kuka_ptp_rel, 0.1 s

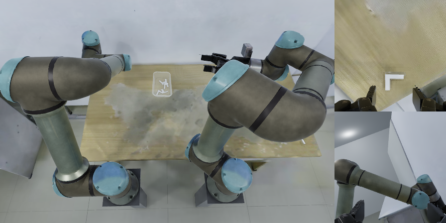R joints 47 -87 107 -10 -39 16, 383 -119 398, 8 99 11, 92 -4 -38, 87. L joints 89 -63 105 -143 -79 -52, 630 411 55, 17 20 -97, -80 60 -2, 55. Camera -153 26 994, 48 -1 -88, -2 -100 0

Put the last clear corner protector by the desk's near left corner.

R: PTP_REL {A1 -0.02, A2 0.09, A3 0.24, A4 0.03, A5 -0.02, A6 -0.03}
R: GRIP(87.4)
L: GRIP(55.6)
